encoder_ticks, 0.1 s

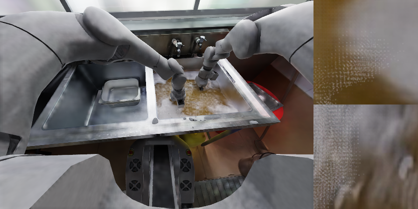R joints 46 2 157 -50 -77 -20 -51, 568 -310 -184, -8 -1 -100, -99 -10 8, 38. L joints -42 -4 131 -76 -4 -4 -39, 459 -145 -196, 11 -19 -98, -9 98 -20, 39. Base. Head 0 57. Camera 44 25 449, 55 0 -84, 0 -100 0
2567,2069,3832,1478,1167,1816,1464,38,1573,2006,3535,1181,2005,2003,1607,39,0,0,2048,2048,2699

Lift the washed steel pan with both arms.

2562,2067,3833,1484,1167,1817,1462,40,1573,2006,3535,1181,2005,2003,1607,40,0,0,2048,2048,2698
